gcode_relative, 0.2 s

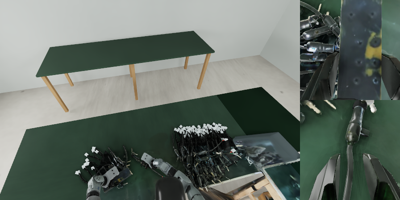R 342 135 21, 33 68 -65, 89 -45 -1, 26. L 211 291 113, 30 -48 -82, -84 -54 2, 50. Camera -61 77 1102, 68 0 -73, -2 -100 -2

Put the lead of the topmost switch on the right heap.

T1 G91 G1 X-0.1 Y0.2 Z-2.6 A0.0 B0.0 C0.0 S25.6
T2 G91 G1 X0.0 Y0.0 Z0.0 A0.0 B0.0 C0.0 S7.3
